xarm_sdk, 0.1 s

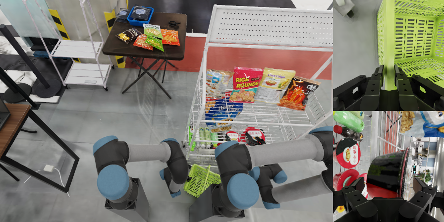R 413 -552 681, 92 16 -37, 36 6 93, 85. L 256 -135 189, -15 -35 -93, -36 -85 38, 17. Camera -165 48 1849, 56 2 -83, 6 -100 2
right.set_servo_cartesian([413.2, -551.7, 681.3, 111.7, -0.1, 99.8])
right.set_gripper_position(848)
left.set_servo_cartesian([256.4, -134.6, 188.5, 157.9, 0.0, -22.7])
left.set_gripper_position(168)

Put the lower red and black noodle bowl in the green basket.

right.set_servo_cartesian([412.3, -552.6, 682.4, 111.7, 0.0, 99.8])
right.set_gripper_position(850)
left.set_servo_cartesian([256.3, -134.8, 188.6, 157.9, 0.0, -22.7])
left.set_gripper_position(2)
